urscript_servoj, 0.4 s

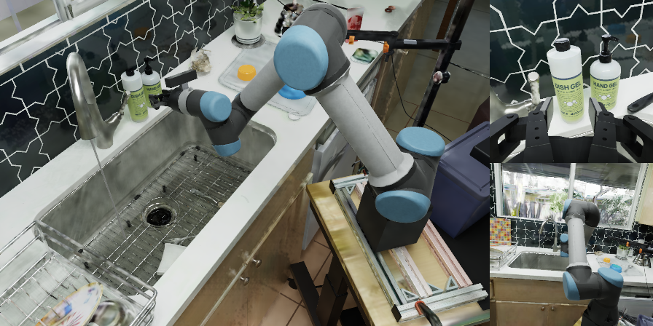R joints -220 -48 105 -214 -108 -345, 619 -434 161, 49 -79 -36, -87 -48 -12, 40. Camera 635 671 974, -17 -67 -72, -97 25 0
servoj([-3.8314, -0.8317, 1.8283, -3.7432, -1.8794, -6.0239])
rq_move(136)

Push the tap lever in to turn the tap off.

servoj([-3.8443, -0.7268, 1.6471, -3.7091, -1.6835, -6.1227])
rq_move(135)
